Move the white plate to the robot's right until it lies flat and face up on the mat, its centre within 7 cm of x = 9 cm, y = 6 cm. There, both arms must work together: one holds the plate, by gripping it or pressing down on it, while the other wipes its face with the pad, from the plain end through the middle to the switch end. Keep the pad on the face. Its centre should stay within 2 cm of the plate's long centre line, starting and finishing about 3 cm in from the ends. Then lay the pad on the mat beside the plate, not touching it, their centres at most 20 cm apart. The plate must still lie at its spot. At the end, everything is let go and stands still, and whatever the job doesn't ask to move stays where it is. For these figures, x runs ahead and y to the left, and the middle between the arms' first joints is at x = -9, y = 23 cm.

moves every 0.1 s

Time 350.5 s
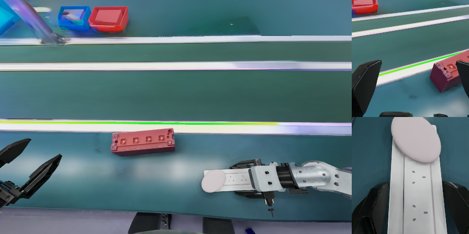C565 R539616252427568496496501600063e580544238 L435575266540529587591497459082e448582202

R504500501499501498514 L544510493497515502500
R504500502 L561513490496523504500e513492477
R503497502 L571516488494532506500e505487477
R502494502 L574514489495536506500
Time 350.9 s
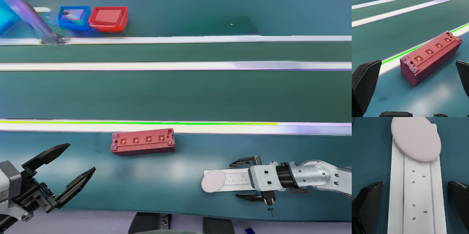C565 R540616252428570496496501600071e580543237 L454580263560536571577497436082e450579196

R496491502 L571514490496538506500
R488487501 L566517488496538508500
R481488500501498500500 L562519487495538509500e453475510
R478489499501496500500 L562519486496538509500
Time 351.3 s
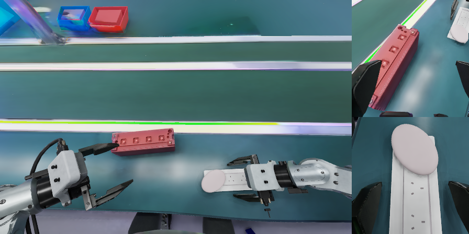C565 R537613252429570496496502600071e580540237 L473585260578547541547500412082e442575197

R477492498501493500500 L567519485496537508494
R478494499501493501500 L569521484497535508494
R480495500501492501500 L569530481495523510495
R482495501501492501500 L567539478493512512500
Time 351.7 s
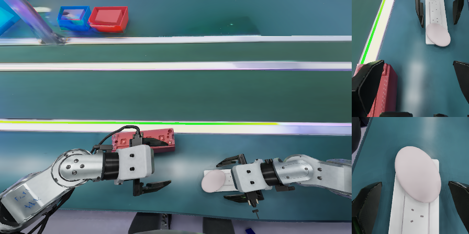C565 R529612251430570489487502599071e579540240 L499592260580559509506508400076e427568228

R486496501501493501500 L551547471489504514500
R487497501501494501500 L541547471489503513500
R490497502502495501500 L518543484495501513500
R491497502502496501500 L512533494499500508500
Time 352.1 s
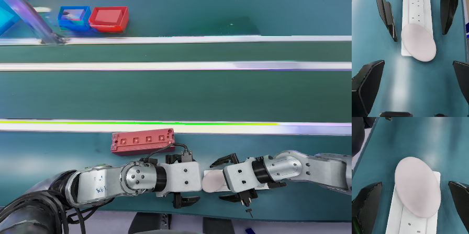C565 R525612251431571485480502598071e578540242 L514606251573568499502497400075e440578243

R494498502502496502500 L505524501502500505500e504501505
R494498503501496502500 L507516502e502499505
R496498504502498502500 L504508502
R497497503e501502497 L503503501
